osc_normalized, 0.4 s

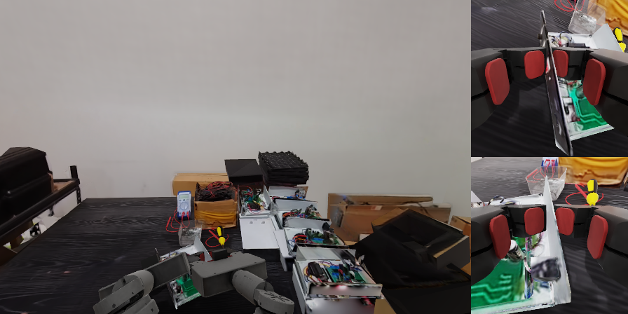R 782 109 40, 79 41 -46, 42 -90 -7, 2. L 705 228 49, 77 15 -62, 35 -91 21, 2. Base. Camera 116 1 606, 96 1 -28, 2 -100 3

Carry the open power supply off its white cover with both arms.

[0.002, 0.019, -0.041, -0.002, 0.000, 0.010, 1.00, -0.003, 0.026, -0.042, -0.004, 0.000, 0.010, 0.99, 0.000, 0.000, 0.000]
